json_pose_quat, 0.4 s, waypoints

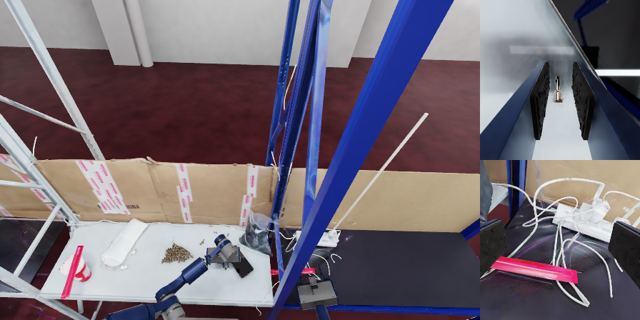R 388 -400 127, 93 -1 -37, 10 -96 27, 86. L 445 -10 18, 5 -6 -100, 2 -100 7, 18. Camera -43 -56 1281, 70 -1 -71, 1 -100 2
{"right": {"position": [0.388, -0.400, 0.127], "rotation": [0.086, 0.820, 0.119, 0.553], "gripper": 0.086}, "left": {"position": [0.445, -0.010, 0.018], "rotation": [0.033, 0.999, 0.010, 0.026], "gripper": 0.018}}

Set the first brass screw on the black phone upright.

{"right": {"position": [0.388, -0.400, 0.128], "rotation": [0.087, 0.820, 0.119, 0.553]}, "left": {"position": [0.445, -0.010, 0.010], "rotation": [0.030, 0.999, 0.017, 0.022]}}
